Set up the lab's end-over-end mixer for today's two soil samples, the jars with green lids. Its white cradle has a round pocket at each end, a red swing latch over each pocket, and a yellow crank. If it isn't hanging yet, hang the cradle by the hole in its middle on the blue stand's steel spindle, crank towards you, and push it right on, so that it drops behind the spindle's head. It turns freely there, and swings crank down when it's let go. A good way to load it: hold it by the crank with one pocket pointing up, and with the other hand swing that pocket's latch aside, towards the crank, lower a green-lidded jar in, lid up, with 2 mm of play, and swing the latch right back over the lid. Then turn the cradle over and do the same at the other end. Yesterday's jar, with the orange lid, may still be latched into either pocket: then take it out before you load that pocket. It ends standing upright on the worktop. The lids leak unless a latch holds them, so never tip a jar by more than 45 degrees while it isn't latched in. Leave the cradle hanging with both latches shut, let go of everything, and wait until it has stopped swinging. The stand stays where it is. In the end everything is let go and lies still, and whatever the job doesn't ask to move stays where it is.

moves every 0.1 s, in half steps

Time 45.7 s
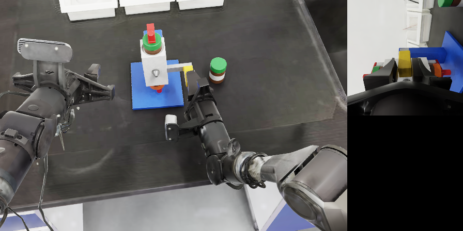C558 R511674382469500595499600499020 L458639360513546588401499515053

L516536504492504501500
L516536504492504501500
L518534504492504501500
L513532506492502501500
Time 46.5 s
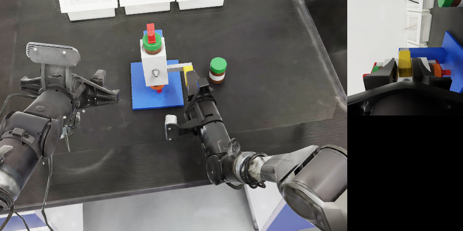C558 R511674382469500595499600499020 L460644360514549586401499516053

hold
hold
hold
hold
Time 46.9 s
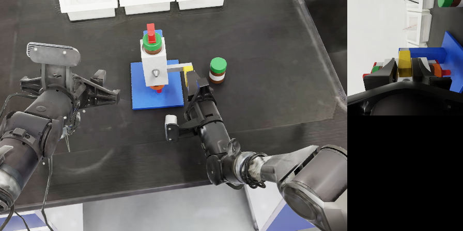C558 R511674382469501595499600499020 L460644360514549586401499516053

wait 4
R500506500501512506500
R498510500500524512500
R500524502495532534500
R497532504493534553500
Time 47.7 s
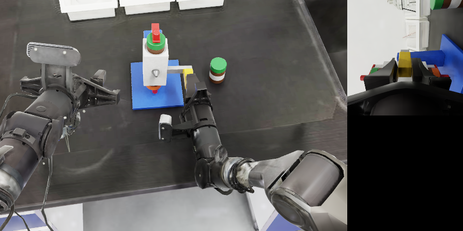C558 R511676382479500598494600499019 L460644360513549586401499516053

R494538503487536567500
R490538503484540572500
R484538502482532572500
R480538501482522570500
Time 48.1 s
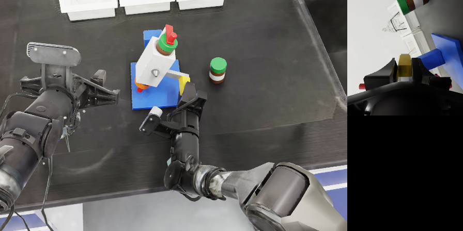C558 R509684381503506600453588496019 L460644360513549586401499516053

R469534504482514570500
R467534506480512572500
R461530507480506572500
R457526506484502572500
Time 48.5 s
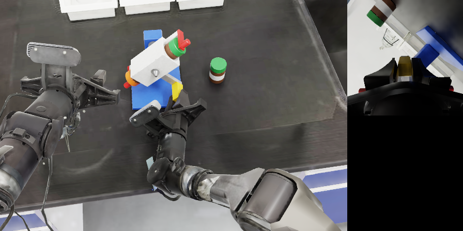C558 R504690380508518598423564494019 L460644360514549586401499516053

R455522508486500575500
R451518507486498575500
R449512507486496575500
R449508507486496575500
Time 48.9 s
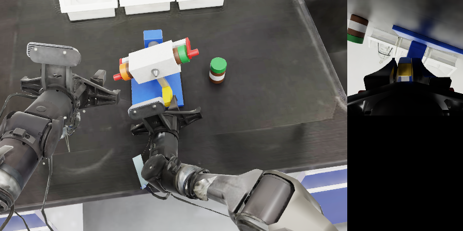C558 R498694379501527596405529493019 L460644360514549586401499516053

R455502508487494563500
R460498509489494553500
R473494508493494533500
R483492510495494520500
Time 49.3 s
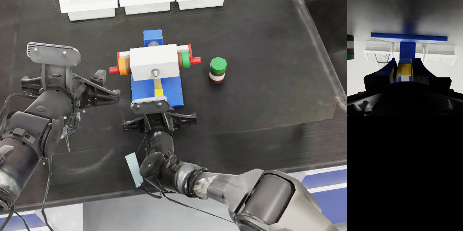C558 R493695379495531595400505493019 L460644360514549586401499516053

R490492511497494510500
R490492511499494508500
R492492511499494506500
R492492511499494506500
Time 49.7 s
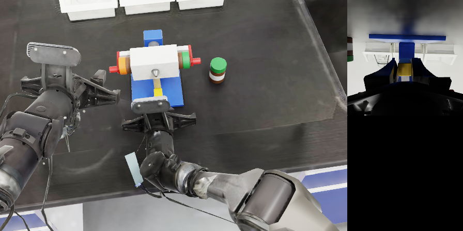C558 R492695379493532595400502492019 L460644360514549586401499516053

R493490509499496504500
R495490507
R497488506
R497488506
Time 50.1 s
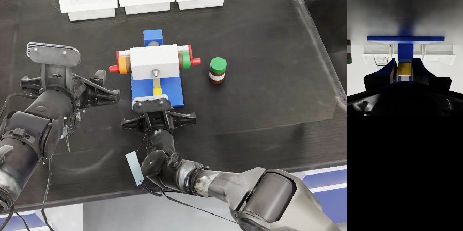C558 R492696379492533594400501491019 L460644360514549586401499516053

R497490504
R497490504
R497490504
R499490504
R500490502
R500490502
R500492502
R500492502
R500492502
R500492502
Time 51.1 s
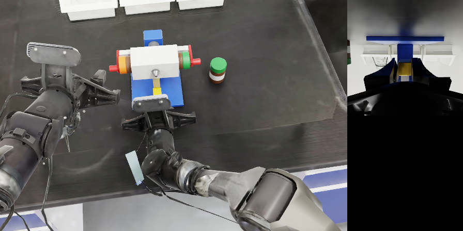C558 R492696380492533594400501491019 L460644360514549586401499516053

R500492502
R500494502
R500494502
R500494502
R500494502
R502494502
R502496500
R502496500
R502496500
R502496500
R502496500
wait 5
R500496500500500500525
R500498500500500500525
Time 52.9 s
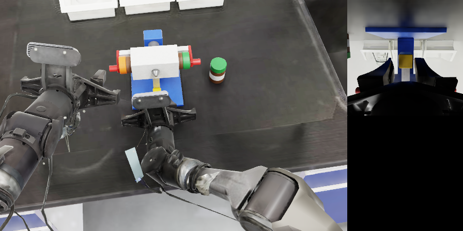C558 R492690382492529596400500492036 L460644360514549586401499516053

R499516496496498499514
R494554485488496496500
R493562481486494496500
R492556483486494496500
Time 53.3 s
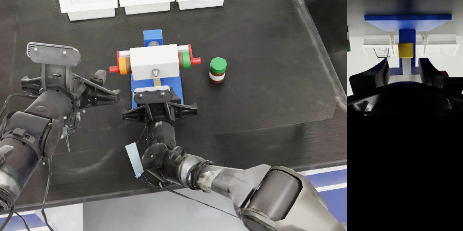C558 R493689382492528596400500492043 L460644360513549586401499516053

R492544485490496497500
R497516465494498499500
R502494444
R511470435498496502500
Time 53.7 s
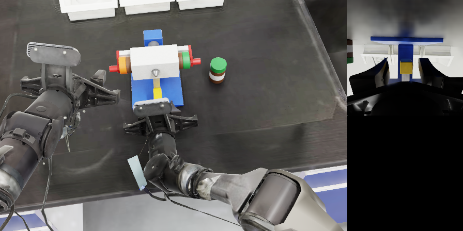C558 R493696377491534594401502490043 L460644360513549586401499516053

R515444435501492504500
R529420451499478506500
R543408470497466506500
R553398481493458509500
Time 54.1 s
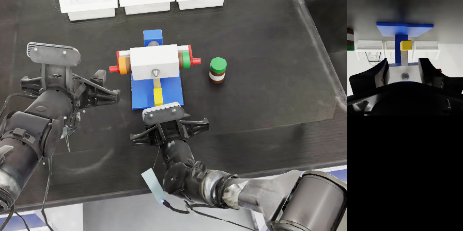C558 R497684366476537590403499474043 L460644360513549586401499516053

R562394488490454511500
R556388502491458507465 L523538497502500488495
R547384512491460505465 L543578494503502476495
R522386531498468498479 L557590494504502474500
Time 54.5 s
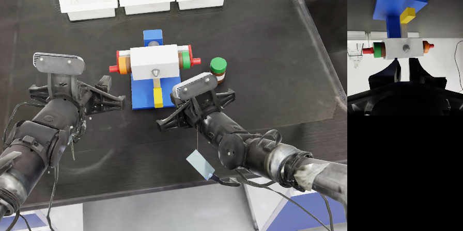C558 R504665365452541578414494450010 L464650360518547586402506517048

R510426528498484500500 L543582494502496484500
R497422540502488498500 L543582494505488491500
R484410554506492497500 L547588498506482497500
R478392570511492493500 L552600501506476503500
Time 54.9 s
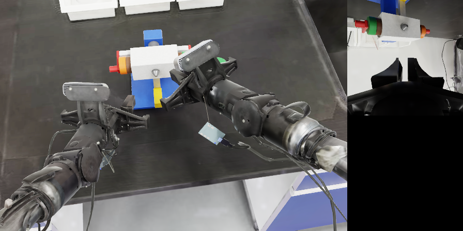C558 R502651371445542572421499439007 L475665359517545588402513513048

R486426557508500497500 L552594507507476509500
R497470534 L549582511508478513500
R501496520497506506500 L552566521512480516500
R498500516497504508500 L556554530516482514500
